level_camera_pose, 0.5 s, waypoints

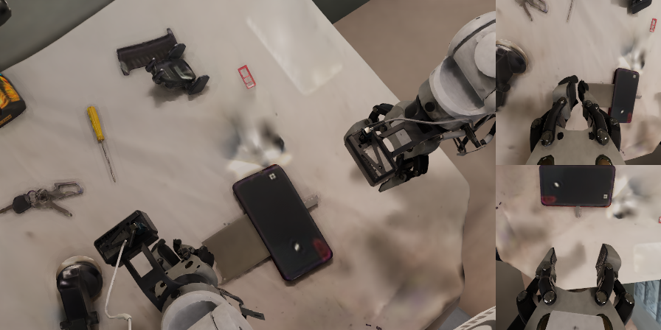R 173 886 255, -49 83 -27, -49 0 87, 78. L -100 880 128, -25 78 57, 79 -18 59, 0. Camera 955, 0 96 27, 100 0 0
R543722314451583473451500587078 L475720282475578557579482559000

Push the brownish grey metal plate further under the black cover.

R546720315451583473451500587079 L473718282474577558579482559000
